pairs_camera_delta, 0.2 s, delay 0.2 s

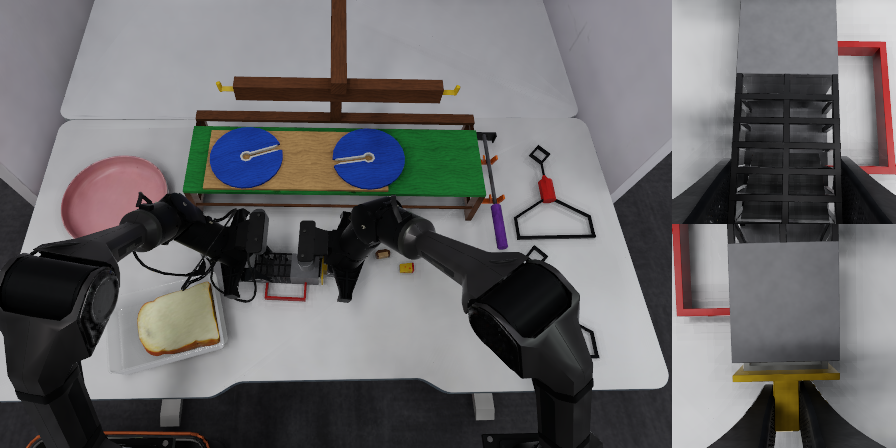R -6 84 879, -30 41 86, 4 -89 45, 12. L -136 77 877, 52 39 76, -2 89 -45, 48. Camera 849, 2 -45 -89

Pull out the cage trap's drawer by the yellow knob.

R: position x=+35 y=+3 z=+2 rotation rx=-0.4 ry=+0.4 rz=-1.3 grip=-12 | L: position x=-1 y=+2 z=+1 rotation rx=-0.6 ry=-0.7 rz=-0.3 grip=-18
